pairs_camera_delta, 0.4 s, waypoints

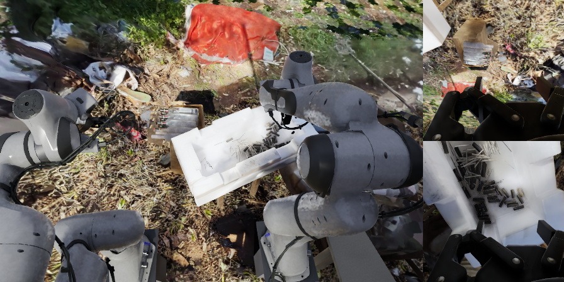R 298 -110 1116, 6 45 89, -4 -89 45, 89. L -397 -52 907, 1 8 100, -100 3 0, 89. Camera 1084, -2 -53 -85

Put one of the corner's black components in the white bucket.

R: position x=-4 y=+13 z=+69 rotation rx=-3.6 ry=+12.5 rz=+19.4
